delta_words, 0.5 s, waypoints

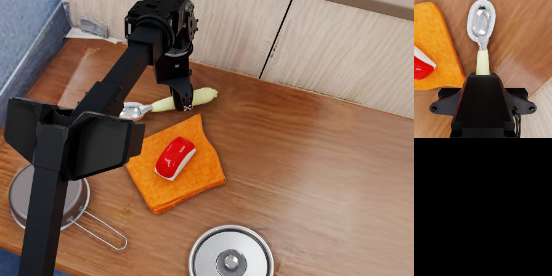R -39 591 496, -1 100 -4, -26 4 96, 21. Camera 614, 0 81 58, 100 0 0

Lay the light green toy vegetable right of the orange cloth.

R right 23 up 38 near 15 tipaway 2 cw 20 tipright 1 close 20
